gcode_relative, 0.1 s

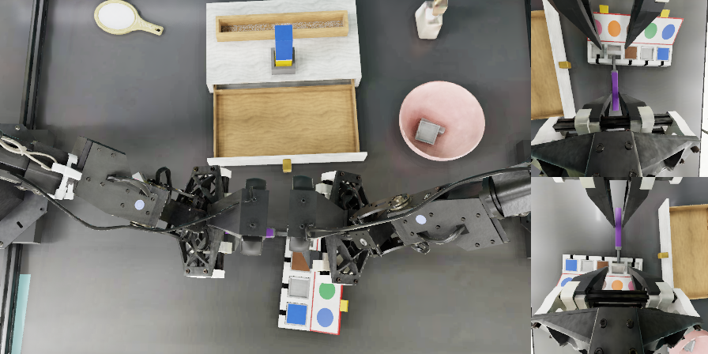R -66 -43 55, 3 53 -85, 100 -4 1, 43. L -64 64 43, -1 -41 -91, -100 2 0, 14. Camera -164 -9 804, 23 4 -97, 3 -100 -4

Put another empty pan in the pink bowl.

T1 G91 G1 X-0.5 Y0.9 Z-2.8 A0.0 B0.1 C-0.2 S44.4
T2 G91 G1 X0.0 Y0.0 Z0.0 A0.0 B0.0 C0.0 S0.0
